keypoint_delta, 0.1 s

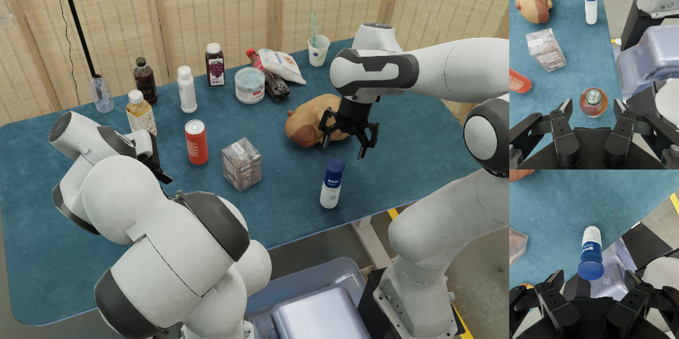R 223 1065 872, -15 93 -33, 90 -1 -43, 85. L -207 1050 736, 51 85 13, 25 0 -97, 60. Camera 1277, 0 80 61, 100 0 0

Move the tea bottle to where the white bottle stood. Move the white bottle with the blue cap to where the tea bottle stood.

R496504503497498496498500497 L500500500501500496499500505
